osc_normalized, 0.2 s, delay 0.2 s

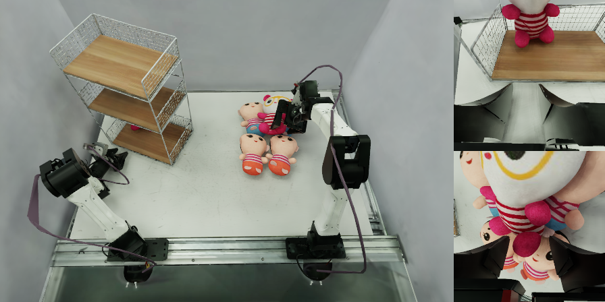R 454 -229 112, 43 32 -84, -5 -93 -38, 72. L 389 442 40, 92 -37 -9, -37 -93 1, 46. Camera -156 7 968, 51 -1 -86, -1 -100 0

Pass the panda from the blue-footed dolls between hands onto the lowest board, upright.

[0.000, 0.000, 0.000, 0.000, 0.000, 0.000, -0.69, 0.001, 0.000, 0.004, 0.001, -0.002, -0.003, -0.06]
